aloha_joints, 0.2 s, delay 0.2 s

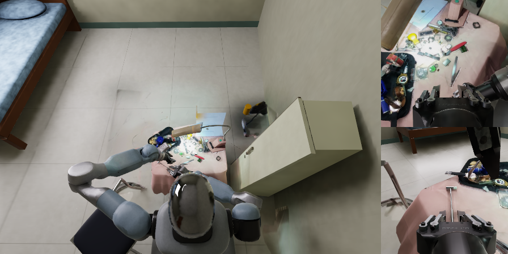R joints -39 71 -35 85 27 -22 3, 428 170 10, 46 68 -57, 83 -56 0, 26. L joints -27 -34 81 -109 -77 40 0, 450 121 142, 25 -36 -90, -84 -55 -1, 40. Camera -83 -2 1435, 52 0 -85, -2 -100 -1
[-0.475, -0.587, 1.416, -1.898, -1.339, 0.705, -0.001, 0.39, -0.673, 1.231, -0.613, 1.488, 0.466, -0.381, 0.049, 0.25]

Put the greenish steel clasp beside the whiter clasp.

[-0.447, -0.601, 1.403, -1.906, -1.399, 0.695, -0.087, 0.40, -0.701, 1.180, -0.600, 1.587, 0.482, -0.411, 0.098, 0.25]
